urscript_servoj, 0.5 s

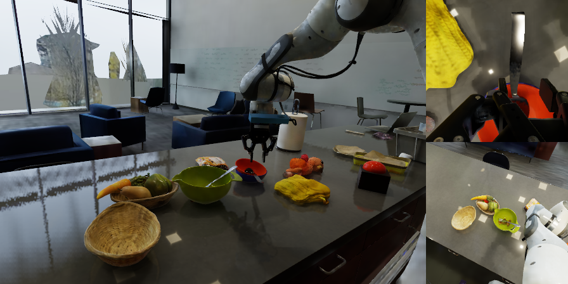R joints -2 27 -11 -105 11 123 15, 590 -111 123, -15 10 -98, 58 81 -1, 43. Camera -24 608 446, 75 -60 -27, -61 -79 5
servoj([-0.0405, 0.4750, -0.1901, -1.8396, 0.2004, 2.1440, 0.2633])
rq_move(129)

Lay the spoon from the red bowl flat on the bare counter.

servoj([-0.0414, 0.5231, -0.1813, -1.8590, 0.2178, 2.2078, 0.2527])
rq_move(128)
